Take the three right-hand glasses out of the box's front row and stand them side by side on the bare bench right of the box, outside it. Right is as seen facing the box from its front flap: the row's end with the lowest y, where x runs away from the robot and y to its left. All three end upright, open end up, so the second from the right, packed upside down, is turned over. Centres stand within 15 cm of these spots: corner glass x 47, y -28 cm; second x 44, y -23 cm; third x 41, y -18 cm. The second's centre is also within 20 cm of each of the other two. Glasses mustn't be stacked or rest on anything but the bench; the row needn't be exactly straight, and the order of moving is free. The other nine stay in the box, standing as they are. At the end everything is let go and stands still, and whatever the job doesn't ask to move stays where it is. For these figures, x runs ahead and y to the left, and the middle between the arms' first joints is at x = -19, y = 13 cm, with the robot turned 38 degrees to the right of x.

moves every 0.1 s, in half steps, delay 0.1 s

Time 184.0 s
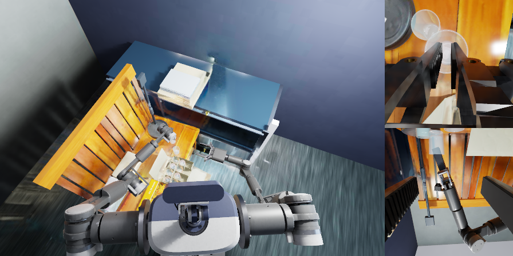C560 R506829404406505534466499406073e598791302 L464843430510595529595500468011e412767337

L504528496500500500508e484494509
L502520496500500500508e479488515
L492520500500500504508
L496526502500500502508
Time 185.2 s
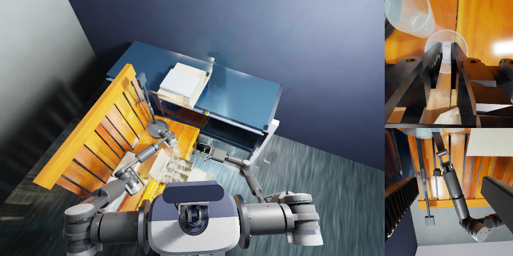C560 R506829404406505534466499406073e598791302 L465856430510595530595500468011e410765339

Le492496504
Le494496506
hold
hold
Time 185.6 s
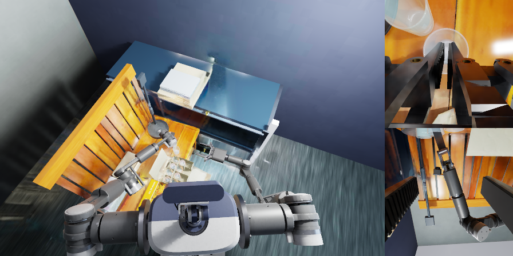C560 R506829404406505534466499406073e598791302 L465857429510595529595500468005e409765339

hold
hold
L496496498
L492490498
L494482496
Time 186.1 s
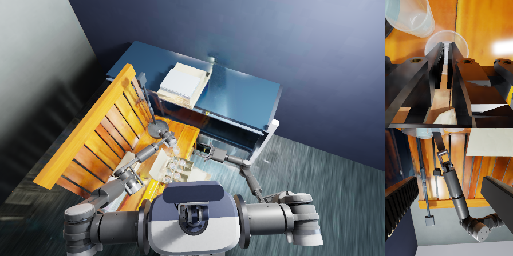C560 R506829404406505534466499406073e598791302 L465856430510595530595500468005e409765339

L498478496
L500474500
L500472502
L500472502
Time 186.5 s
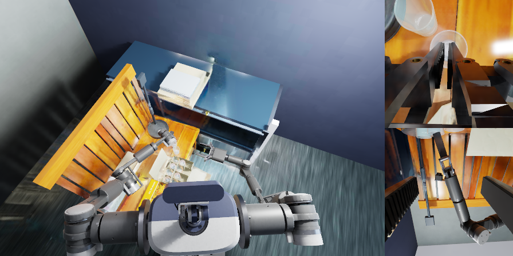C560 R506829404406505534466499406073e598791302 L464851429510595529595500468005e407765339

L500472504
L500482504
L500492502
hold
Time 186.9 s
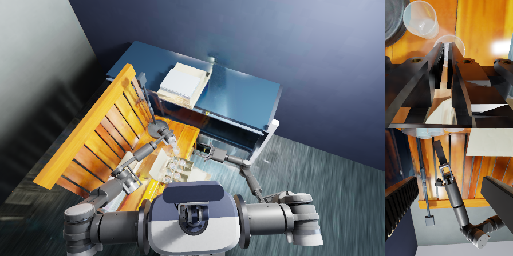C560 R506829404406505534466499406073e598791302 L464847429510595530595500468005e406764340

hold
hold
hold
L498492494500500500540
L499484488500500500540
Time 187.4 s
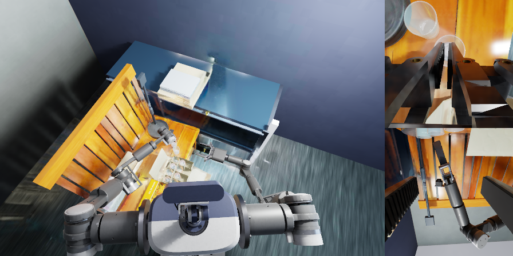C560 R506829404406505534466499406073e598791302 L464846429510595530595500468011e405764340

L498478490500500500540
L498476492500500500539
L498474496500500500527
L498472500500500500514
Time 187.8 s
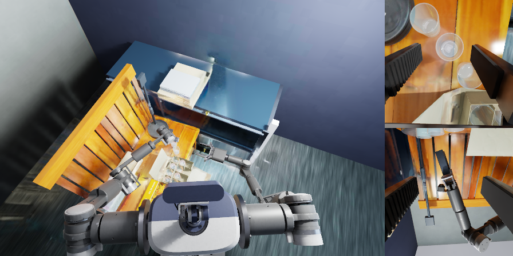C560 R506829404406505534466499406073e598791302 L463842427510595529595500468065e403765340

L498478500
L500490502
hold
hold
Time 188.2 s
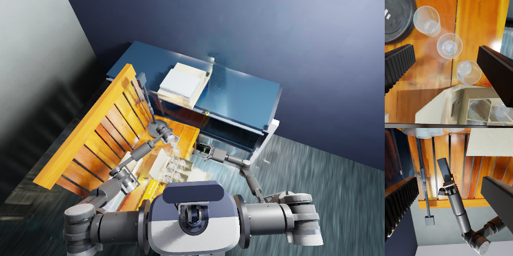C560 R506829404406505534466499406073e598791302 L463838427510595529595500468073e403764340

hold
hold
hold
hold
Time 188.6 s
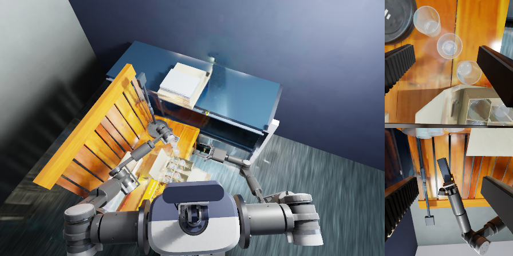C560 R506829404406505534466499406073e598791302 L463838427510595529595500468073e403764340

hold
hold
hold
hold
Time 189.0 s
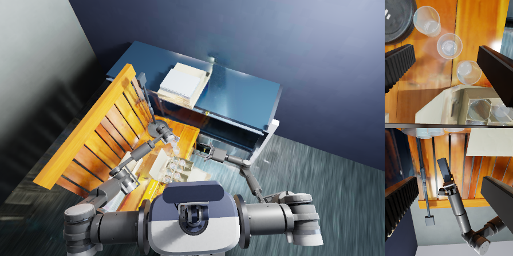C560 R506829404406505534466499406073e598791302 L463838427510595529595500468073e403764340

hold
hold
hold
hold
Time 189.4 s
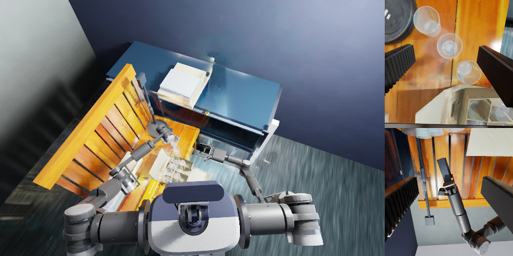C560 R506829404406505534466499406073e598791302 L463838427510595529595500468073e403764340

done
